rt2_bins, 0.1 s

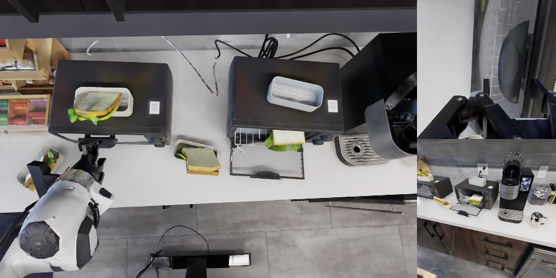R 576 303 203, 59 5 -81, 81 5 59, 53. Camera 452 9 963, 21 -3 -98, 0 -100 3

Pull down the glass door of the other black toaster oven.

0 128 130 128 128 128 126 103
